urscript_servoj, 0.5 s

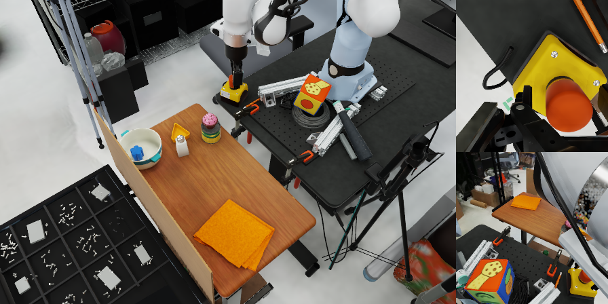R joints -23 1 -15 -162 -7 163 -1, 294 -218 72, -1 0 -100, 51 86 -1, 62. Camera 871 544 939, -34 -48 -81, -81 58 0
servoj([-0.3988, 0.0175, -0.2546, -2.8310, -0.1194, 2.8494, -0.0142])
rq_move(78)

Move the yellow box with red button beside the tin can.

servoj([-0.3971, 0.0358, -0.2515, -2.8230, -0.0906, 2.8719, -0.0309])
rq_move(76)
